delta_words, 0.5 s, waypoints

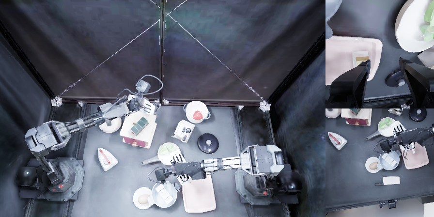R 114 1171 280, 12 95 28, -33 -23 92, 46. L -29 1058 563, 54 66 53, -81 24 53, 66. Camera 1242, 2 89 45, 100 -2 0

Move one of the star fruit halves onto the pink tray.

R left 65 up 3 away 71 tipaway 13 ccw 18 tipleft 19 open 13 L right 0 open 1
